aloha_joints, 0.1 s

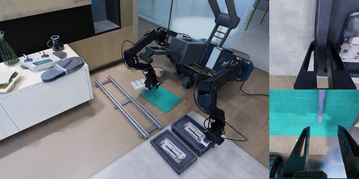R joints 35 115 -42 -34 -29 17, 89 -155 48, -31 -2 -95, 7 -100 0, 39. L joints 27 101 -45 -36 -26 11, 242 465 84, 1 1 -100, -6 -100 -1, 10. Camera 964 611 1024, -48 -58 -66, -77 64 0
[0.477, 1.769, -0.778, -0.627, -0.450, 0.198, 0.10, 0.617, 2.015, -0.724, -0.598, -0.504, 0.292, 0.39]

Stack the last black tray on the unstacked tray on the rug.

[0.466, 1.835, -0.837, -0.633, -0.443, 0.195, 0.00, 0.608, 1.856, -0.541, -0.694, -0.512, 0.297, 0.39]
